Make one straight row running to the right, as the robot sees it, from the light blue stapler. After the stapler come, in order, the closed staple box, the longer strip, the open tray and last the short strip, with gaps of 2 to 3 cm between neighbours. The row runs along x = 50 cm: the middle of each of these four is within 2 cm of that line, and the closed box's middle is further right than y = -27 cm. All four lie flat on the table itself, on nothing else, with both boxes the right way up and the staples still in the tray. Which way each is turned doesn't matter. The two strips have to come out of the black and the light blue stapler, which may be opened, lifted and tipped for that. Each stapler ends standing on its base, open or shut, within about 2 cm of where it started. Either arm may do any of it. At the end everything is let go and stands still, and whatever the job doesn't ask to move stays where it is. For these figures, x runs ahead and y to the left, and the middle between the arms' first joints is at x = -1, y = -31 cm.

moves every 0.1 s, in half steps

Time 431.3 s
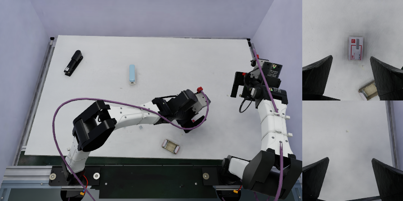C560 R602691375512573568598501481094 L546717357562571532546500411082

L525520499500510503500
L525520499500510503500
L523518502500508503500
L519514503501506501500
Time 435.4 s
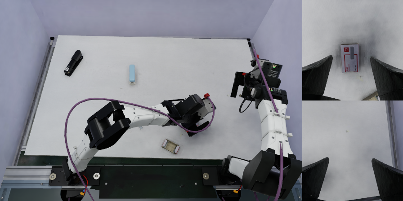C560 R602691375512573568598501481094 L552727356560575527541501409082

L490528499496496507500
L490524499496496507500
L490520499497496506500
L493516499497496506500
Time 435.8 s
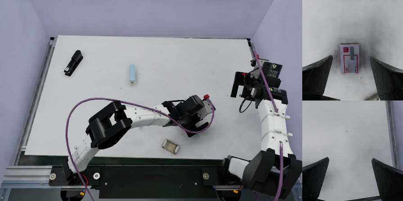C560 R602691375512573568598501481094 L552729356559576527541501409082

L493512499499496504500
L493510499499496504500
L493510499499496504500
L493510499497496503500
L493510499496496504500
L493510499497496503500
L493510499499496504500
L492510500499496504500
L492510500499496504500
L492510500497496503500
L492510500497496503500
L492510500497496503500
L493510499499496504500
L493510499499496504500
L493510499499496504500
L492510500497496503500
L493510499497496503500
L493510499497496503500
L494510497497496503500
L493510499499496504500
L493510499499496504500
L492510500
L493510499
L493510499
L493510499497496503494
L493508499497496503494
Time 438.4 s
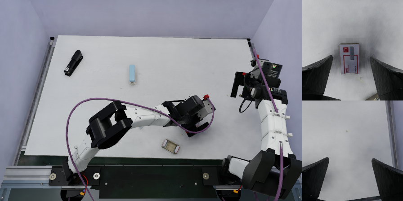C560 R602691375512573568598501481094 L552729356559576527541501409081

L493508499497496503488
L493510499499498504488
L493508499499498504488
L493508499499498504488
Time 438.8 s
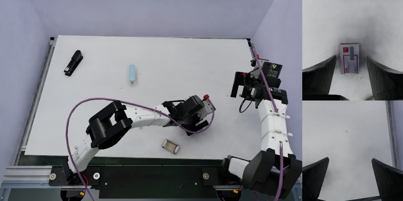C560 R602691375512573568598501481094 L552729356559576527541501409064

L493508499499498504488
L493508499499498504488
L493508499499498504488
L493508499499498504488
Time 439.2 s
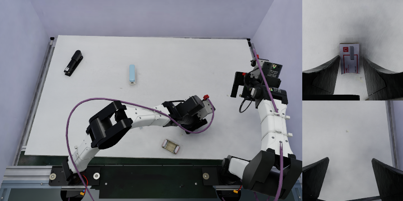C560 R602691375512573568598501481094 L551730356558577527541501409047

L494506500497498503488
L497502500499498501488
L497502500499498501488
L499502499499498501494
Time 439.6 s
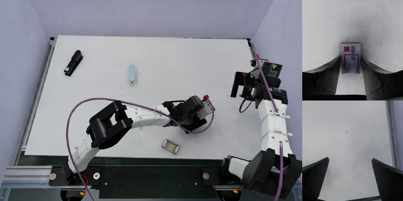C560 R602691375512573568598501481094 L551730356558577527542501409043

L497502500499498501494
L503462503504498493494
L506424505506498484504
L487406532508488483500
L470388557509476481500
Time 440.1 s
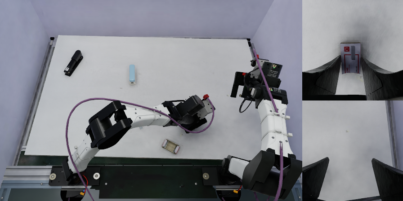C560 R602691375512573568598501481094 L551728357558576528543501410043

L454392575509466481500
L435414593506458484500
L427444596504456490500
L421468588500458494500
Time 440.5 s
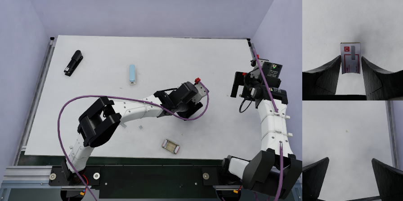C560 R602691375512573568598501481094 L546717368558571539556500417043

L421478579498460496500
L422476575500460494500
L420472576501458496500
L422466578503458494500
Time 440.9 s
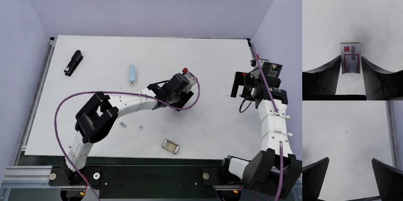C560 R602691375512573568598501481094 L536718381548572550572499431043

L422464578503458494500
L423460579504458493500
L426458582504458493500
L429454584505458491500
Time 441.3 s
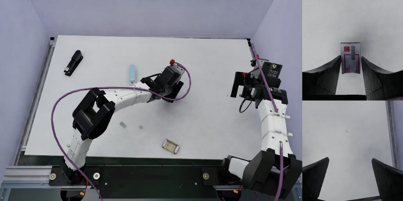C560 R602691375512573568598501481094 L525718392538573557584499446043

L432452587507458490500
L434454588507458490500
L432464587504458493500
L431476586503458494500
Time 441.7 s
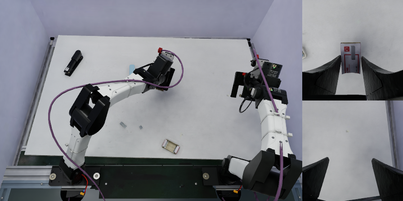C560 R602691375512573568598501481094 L518713403531570564592496461043

L431488586500458497500
L426496582499458499500
L425496580497458500500
L427494575500460500500
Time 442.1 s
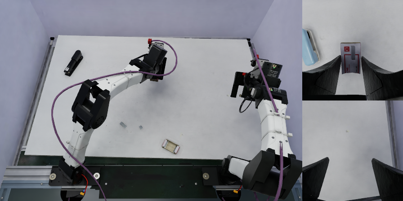C560 R602691375512573568598501481094 L508712417518570569598494480043

L433490566500462500500
L440492554500468500500
L452506538499476501500
L464518524497482503500
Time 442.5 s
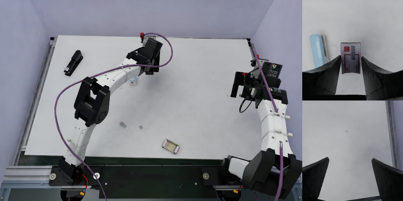C560 R602691375512573568598501481094 L502711424509570571600494494043

L470526516496486504500
L477524514496490504500
L477518514497490503500
L477510517499492501500
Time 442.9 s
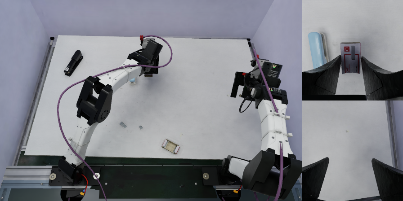C560 R602691375512573568598501481094 L501716425506573568600496496043

L475506518500490503500
L475506518500490503500
L477506517500492503500
L478502512500492503500
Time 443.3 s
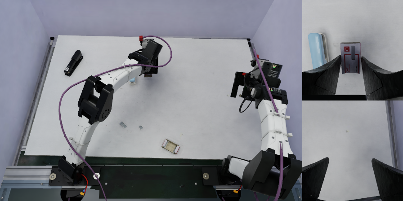C560 R602691375512573568598501481094 L500718426504574568600496498043

L479498511501494501500
L481494512503494500500
L481492512503494500500
L481492512503494500500
L482492511503494500500
L484492512503494500500
L484492512503494500500
L484492512503494500500
L484492512503494500500
L484492512503494500500
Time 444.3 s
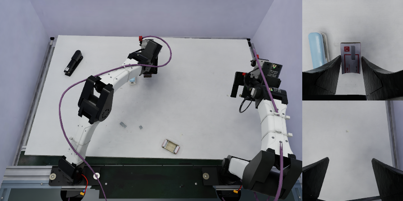C560 R602691375512573568598501481094 L499719426504574567600496499043

L485492511
L488494508
L494496503
hold
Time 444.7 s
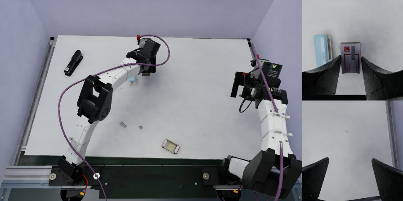C560 R602691375512573568598501481094 L497718427502573568600497501043

L501496499
L503496497
L504496498
L504496498
L504496498
L503498497
L503498497
hold
L503498497
L503498497
L498516496497502503500
L493530493496502504500
L488540492493502505500
L488540492493502505500
L487550491492502506500
L487554491492502506500
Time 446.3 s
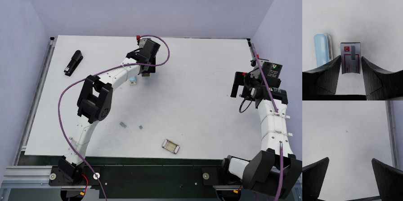C560 R602691375512573568598501481094 L497719427501574568600497501043

L484558491490502508500
L484558491490502508500
L484554491490502508500
L484552491492502506500
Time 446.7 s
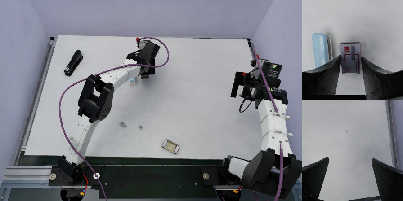C560 R602691375512573568598501481094 L496723427500575566600498502043

L485552489492502506500
L487546491492502506500
L488542492493502505500
L488536492493502505500
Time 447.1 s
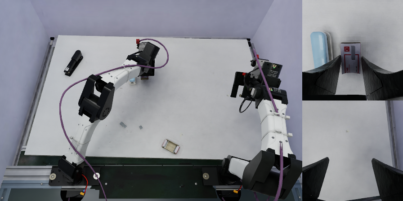C560 R602691375512573568598501481094 L496725426499576565600499502043

L490532493494502503500
L490530493494502503500
L491530492494504503500
L491530492494504503500
L491530492494504503500
L492530490494504503500
L492530490494504503500
L494526492494504503500
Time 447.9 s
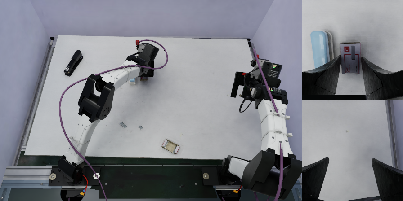C560 R602691375512573568598501481094 L495727426499576565600500502043

L497518494
L498516496
L498516496
L498516496
L498516496
L498516496
L498516496
L498516496
L498516496
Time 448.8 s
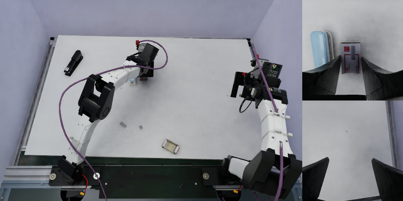C560 R602691375512573568598501481094 L494727426499576565600500501043

L498514496
L500508497
hold
hold
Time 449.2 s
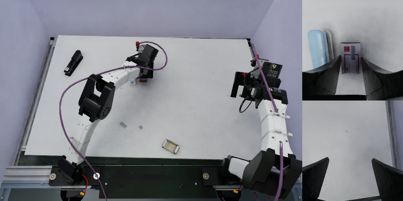C560 R602691375512573568598501481094 L494729425499578563600501500043

L503496500
L507494498
L511492497
L511492497
L511492497
L511492497
L510492495
L508492497
L507492498
L506490500
L507490498
L507490498
L507490498
L506490500
L506490500
L506490500
L506490500
L507490498
L506490500
L506490503
L504490504
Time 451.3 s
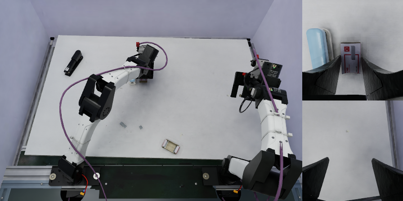C560 R602691375512573568598501481094 L494730425499578562600502500043

L504488504
L504488504
L503488506
L503488506
L503488506
L504488504
L504488504
L508490510
L511490512
L511490512
L507494507
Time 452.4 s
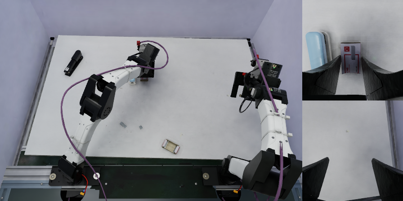C560 R602691375512573568598501481094 L495729426499577563600501500043

L501496501
L501496501
L500494503
L502494504
L502494504
L502494504
L502494504
L502494504
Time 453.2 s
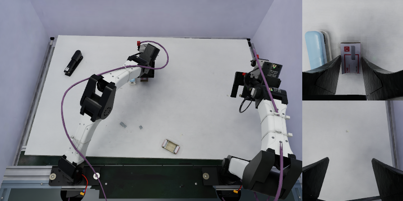C560 R602691375512573568598501481094 L495729426499578563600501500043

L502494504
L501496501
L500496503
L500496503
L500496503
L500496503
hold
L500496503
hold
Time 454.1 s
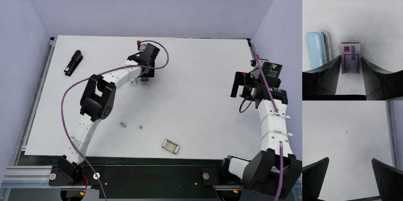C560 R602691375512573568598501481094 L496728426499578563600501501043

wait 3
L497506494
L495512490497502500500
L495512490497502500514
L495512490497502500512
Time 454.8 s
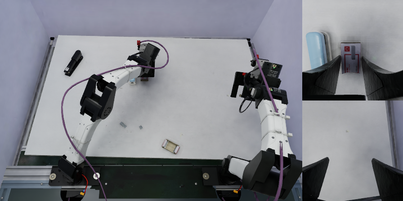C560 R602691375512573568598501481094 L495728427499577563600501501044

L497512492497502500510
L498512490
L498512490
L498512490
L500472492503502497500
L501432496510502492500
L504392498516502488500
